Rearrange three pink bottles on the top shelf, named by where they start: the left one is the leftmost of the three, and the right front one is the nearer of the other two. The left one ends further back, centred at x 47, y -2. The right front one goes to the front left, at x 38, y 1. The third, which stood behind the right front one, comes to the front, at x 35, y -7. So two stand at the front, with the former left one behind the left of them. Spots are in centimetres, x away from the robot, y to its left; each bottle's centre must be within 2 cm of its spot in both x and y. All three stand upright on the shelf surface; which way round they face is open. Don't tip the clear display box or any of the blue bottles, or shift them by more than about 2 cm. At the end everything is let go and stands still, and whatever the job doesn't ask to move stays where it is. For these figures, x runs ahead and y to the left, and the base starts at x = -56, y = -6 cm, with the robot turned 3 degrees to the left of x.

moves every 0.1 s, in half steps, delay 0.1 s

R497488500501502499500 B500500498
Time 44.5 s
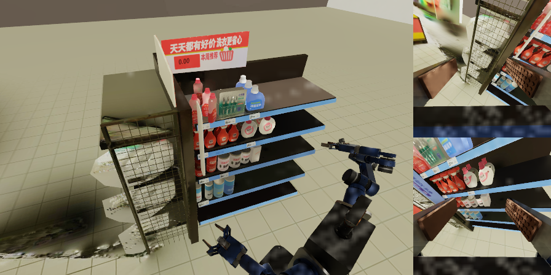C539 R686729520439537571580532551076 L501735376438534571564470570075 E500502

R491476498501504499500
R483456498501508496500 L500496500
R479438500502512491500
R472418499505516488500
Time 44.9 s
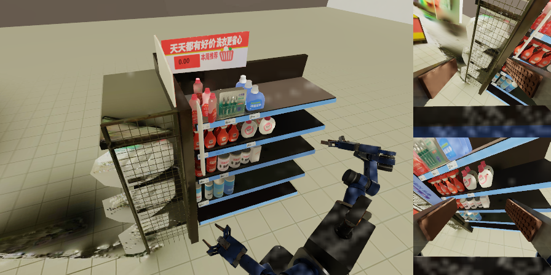C539 R684722520444538574583530548076 L501735376438534571564470570075 E500502

R464402498505518488500
R460392497505520486500
R459390495505522486500
R457390494505522486500
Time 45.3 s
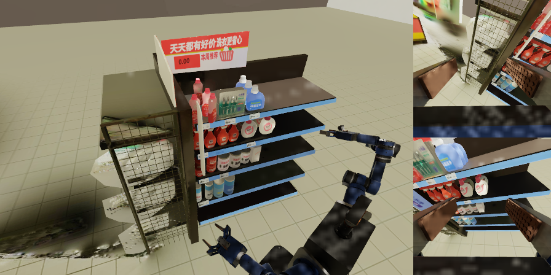C539 R677701520458540581591522536076 L501735376438534571564470570075 E500502

R457390494505520486500
R457390494505520486500
R457390494505520486500
R457392494505520486500
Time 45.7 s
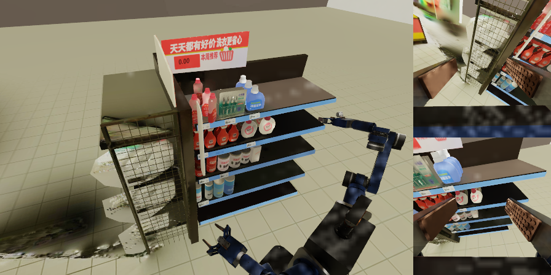C539 R670677520476541588597511521076 L501735376438534571564470570075 E500502

R457396494505520488500
R463414494505516491500
R468430493504514493500
R478452494501510496500
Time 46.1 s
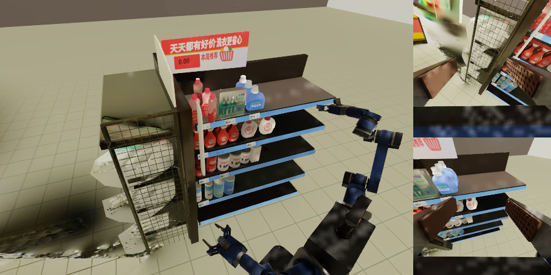C539 R663657520492540591600502508076 L501735376438534571564470570075 E500502

R484470494501506496500
R491484498
R496494499
hold
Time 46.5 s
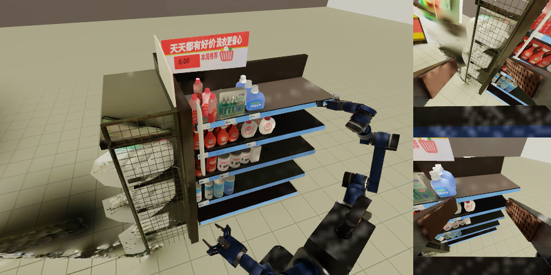C539 R661652519497540592600499503076 L501735376438534571564470570075 E500502

hold
B504502501
B509505503
B513508505
B515510506
B516511506
